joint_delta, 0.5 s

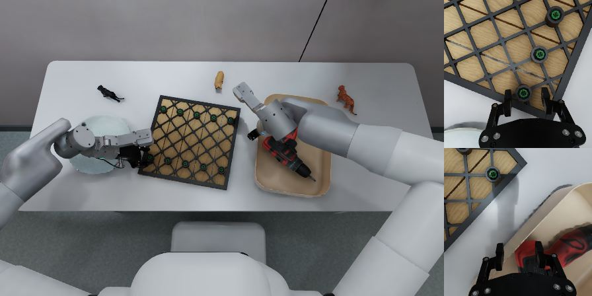R joints 113 33 -123 -101 134 47 -37, 465 -137 118, 30 2 -95, 59 -79 17, 44. L joints -92 72 112 -102 -44 25 -45, 393 237 60, 13 -47 -87, -97 -26 0, 41. Camera 138 -9 909, 32 -1 -95, 0 -100 1

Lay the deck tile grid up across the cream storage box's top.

R330430571645406328575498 L500500500500500500500501
